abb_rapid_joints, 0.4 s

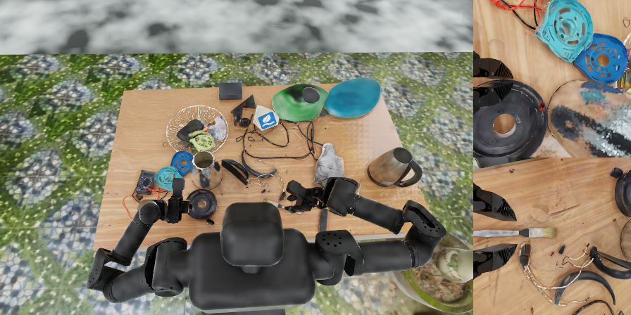R joints -58 -89 76 -143 -57 50 16, 293 -223 73, 18 40 -90, 91 -41 0, 38. L joints 10 52 0 -131 108 63 65, 334 262 32, 42 -5 -91, -12 -99 0, 5. Camera -88 49 1253, 48 -3 -88, -5 -100 1
T_ROB_R: MoveAbsJ [-58.0,-88.7,75.8,-143.2,-57.2,50.3,16.1], vmax, fine, tool0;
T_ROB_R: g_MoveTo 38.0;
T_ROB_L: MoveAbsJ [10.3,52.2,0.0,-131.3,107.9,63.3,65.4], vmax, fine, tool0;
T_ROB_L: g_MoveTo 5.4;

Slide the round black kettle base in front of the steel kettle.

T_ROB_R: g_MoveTo 38.7;
T_ROB_L: MoveAbsJ [-4.1,53.1,-9.0,-127.3,96.8,76.4,46.8], vmax, fine, tool0;
T_ROB_L: g_MoveTo 0.0;
